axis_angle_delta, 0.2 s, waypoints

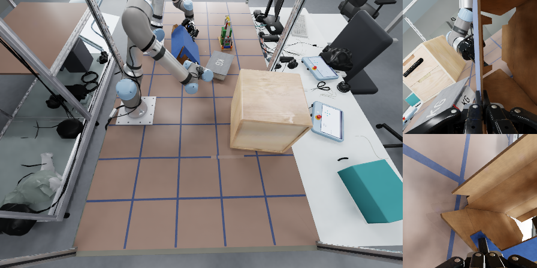R 413 -30 72, -27 80 -53, -16 50 85, 0. L 401 258 129, 9 -99 -5, -79 -5 -61, 4. Camera 421 -1124 993, 3 49 -87, 100 -3 2

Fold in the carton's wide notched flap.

right position: -1.1 1.3 -0.7; rotation: 0.34 0.93 -0.14 0.2
left rotation: 0.40 -0.64 -0.65 0.1; gripper: 0.0
